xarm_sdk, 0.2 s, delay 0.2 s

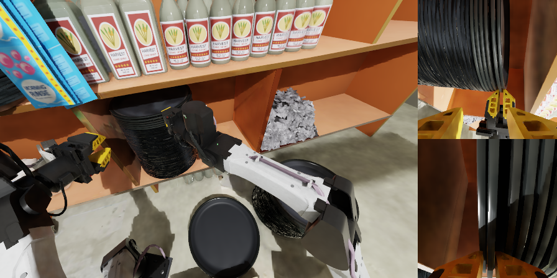R 370 243 595, 60 80 0, -1 0 -100, 8. L 210 361 607, 97 -6 -23, 22 -11 97, 34. Camera -6 18 865, 70 17 -69, 15 -98 -8
right.set_servo_cartesian([369.9, 243.4, 594.9, -90.2, 0.3, -37.1])
right.set_gripper_position(75)
left.set_servo_cartesian([209.8, 361.0, 607.3, 103.2, -5.1, 85.1])
left.set_gripper_position(310)

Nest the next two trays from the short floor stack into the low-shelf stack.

right.set_servo_cartesian([369.9, 223.6, 582.1, -91.6, -0.1, -38.1])
right.set_gripper_position(434)
left.set_servo_cartesian([209.8, 360.7, 607.4, 103.1, -5.2, 85.1])
left.set_gripper_position(305)
